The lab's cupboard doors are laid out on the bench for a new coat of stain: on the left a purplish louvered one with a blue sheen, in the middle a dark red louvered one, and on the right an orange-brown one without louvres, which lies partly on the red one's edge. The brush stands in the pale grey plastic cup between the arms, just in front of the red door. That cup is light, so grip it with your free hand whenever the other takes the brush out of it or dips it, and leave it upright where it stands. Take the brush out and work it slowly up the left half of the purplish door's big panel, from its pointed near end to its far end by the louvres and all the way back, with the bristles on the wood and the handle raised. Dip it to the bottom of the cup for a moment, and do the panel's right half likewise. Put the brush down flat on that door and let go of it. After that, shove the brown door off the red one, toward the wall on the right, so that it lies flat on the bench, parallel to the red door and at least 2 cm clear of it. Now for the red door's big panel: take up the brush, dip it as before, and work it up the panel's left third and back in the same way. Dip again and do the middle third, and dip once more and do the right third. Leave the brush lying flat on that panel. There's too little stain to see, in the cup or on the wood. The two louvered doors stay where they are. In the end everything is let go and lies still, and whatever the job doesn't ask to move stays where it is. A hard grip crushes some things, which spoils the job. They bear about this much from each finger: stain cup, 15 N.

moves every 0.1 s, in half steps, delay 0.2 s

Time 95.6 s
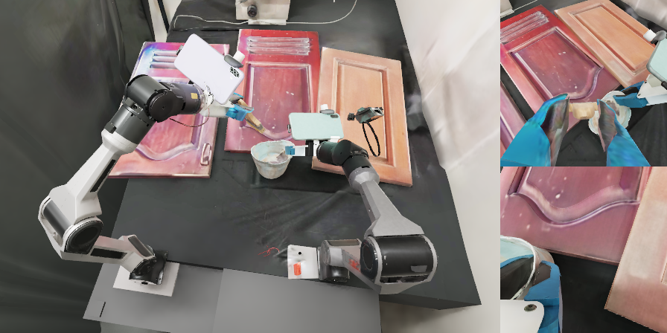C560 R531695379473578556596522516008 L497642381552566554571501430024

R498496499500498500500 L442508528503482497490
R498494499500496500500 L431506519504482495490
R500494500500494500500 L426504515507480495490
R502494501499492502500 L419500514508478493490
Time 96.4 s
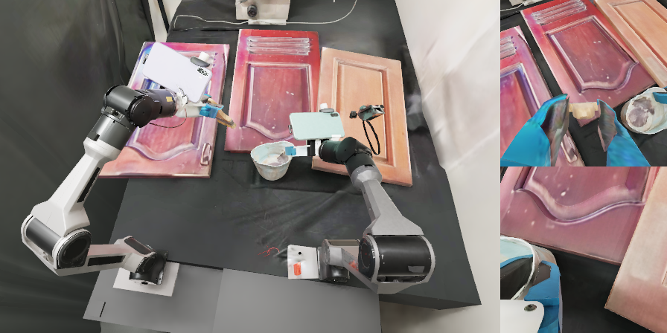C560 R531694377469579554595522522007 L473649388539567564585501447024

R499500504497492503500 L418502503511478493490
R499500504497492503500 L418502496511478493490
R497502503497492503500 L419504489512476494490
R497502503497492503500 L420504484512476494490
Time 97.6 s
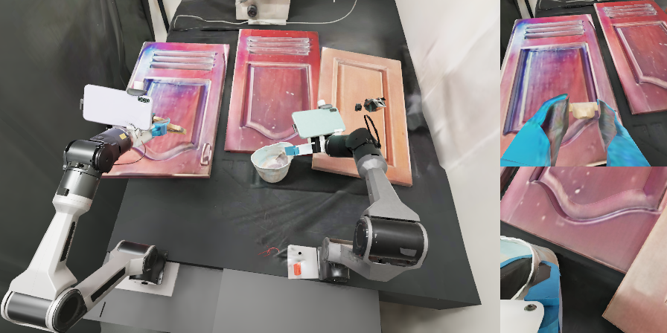C560 R530694377460579547591525534007 L434659382514559579598501481024

R499510502 L428520468511474499490
R499512502 L434522464511476499490
R500514500 L440522467510476498490
R500514500 L443520472511480499490
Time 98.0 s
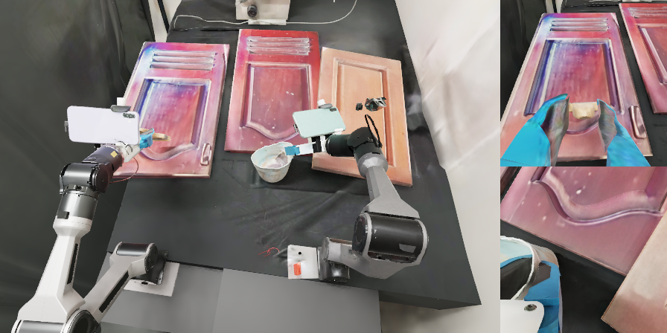C560 R530694378459578547590525536007 L422665376503557582600501496024

R501514498 L456514478511484499490
R501514498 L465508482510488500490
R501514498 L483498492508492499490
R503516500494502501500 L493500497508496499490
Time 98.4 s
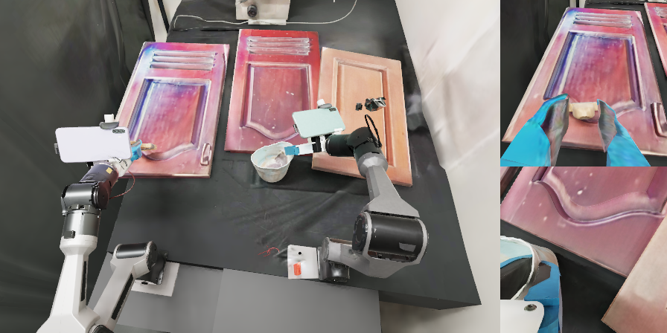C560 R530695378459578547589525537007 L412671371493555583600502508024

R503516500494502501500 L493502499507496498490
R503512500 L491504498508496499490
R503508500 L493502499507498501490
R503506500 L497500500508498499490
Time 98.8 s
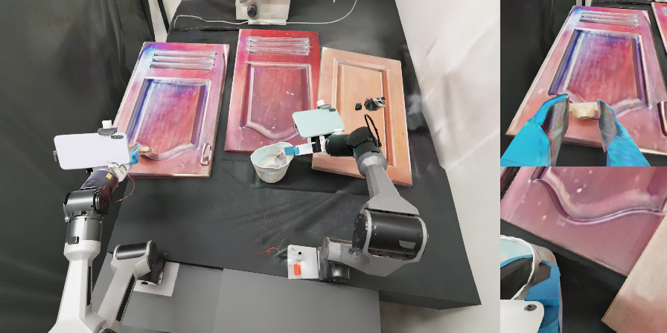C560 R530696378458579545589527536007 L410673370490555583599501511024

R501504498 L500496503508498499490
L502496504507500498490
L502498504507500498490
L502496504507500501490
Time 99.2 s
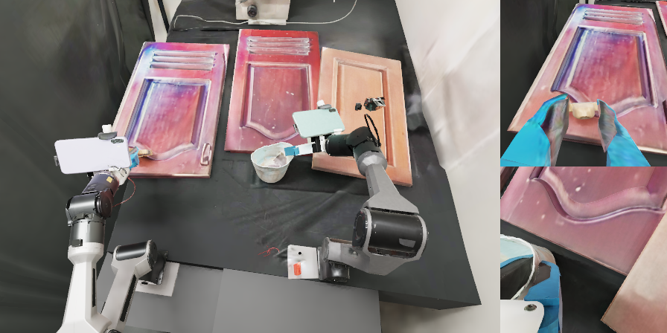C560 R530696378459579545590527535007 L409675369489555583599501512024

L506492505507502501490
L503488505507500501490
L505484507507500501490
L503484505507500501490
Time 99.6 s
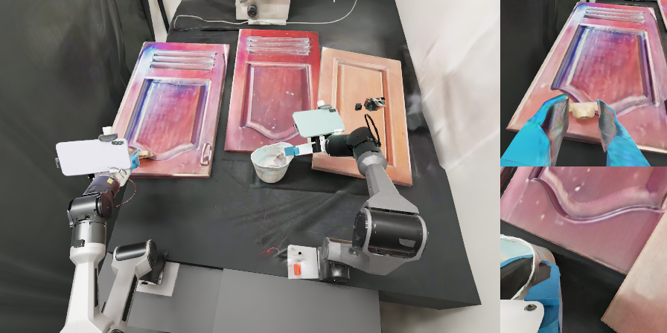C560 R530696378459579545590527535007 L409677369489555583599501512024

L503486505506502499490
L503488505
L505492504
L503494503
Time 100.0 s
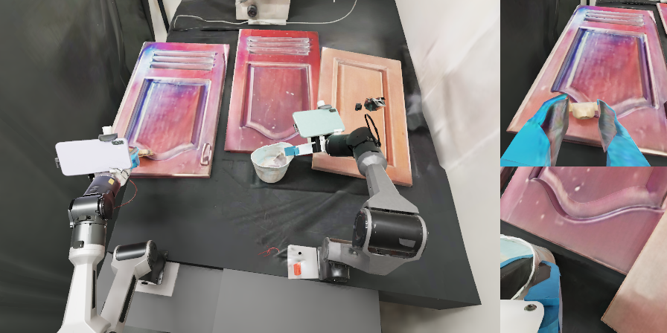C560 R530696378459579545590527535007 L409676370489553584599502512024

L500496500
hold
hold
hold
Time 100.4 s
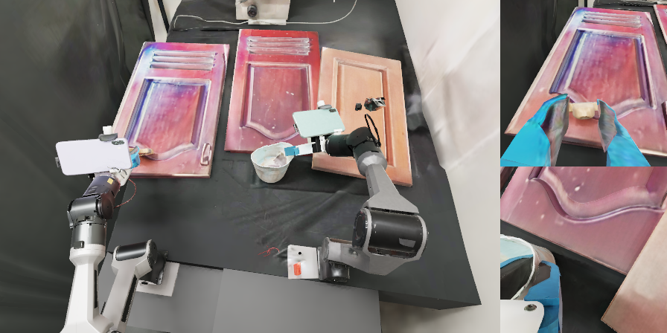C560 R530696378459579545590527535007 L409675370490553584599501511024

hold
hold
L500506500
L500516500
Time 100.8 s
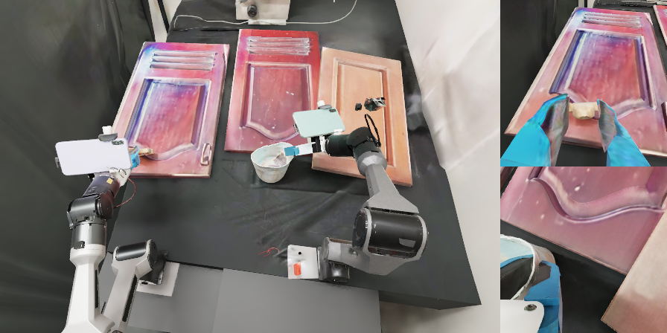C560 R530696378459579545590527535007 L409675370490553584599501511024

L500522500
L500530500
L500530500
L500522500
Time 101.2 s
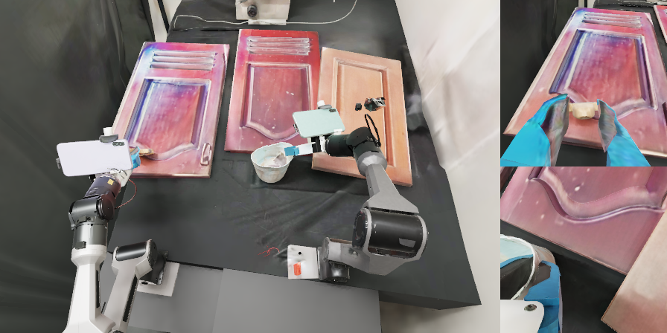C560 R530696378459579545590527535007 L409677370490552585599501511024

L499518504500498500490
L497518510
L493516515501496498490
L492514519
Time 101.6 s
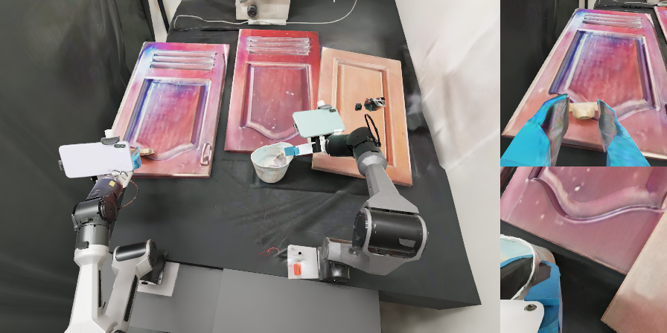C560 R530696378459579545590527535007 L409678371489550586599500512024

L492514522502500501490
L494514523
L496514515
L496512515498498499490
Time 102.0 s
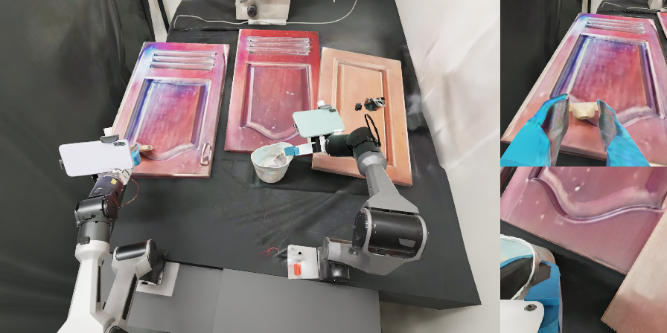C560 R530696378459579545590527535007 L408678374488548587599501513024

L495512516
L494514521
L491510524
L494510523
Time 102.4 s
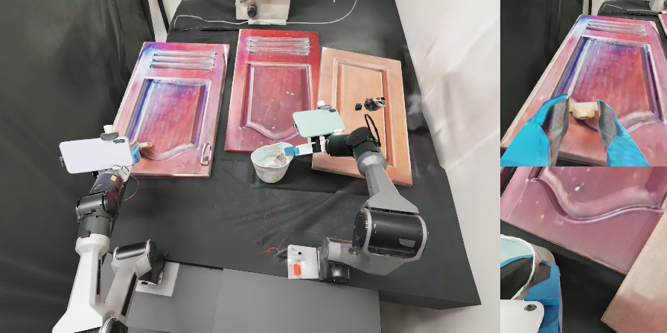C560 R530696378459579545590527535007 L406678377487547587599500515024

L494510523
L494510523
L496508517
L496508517
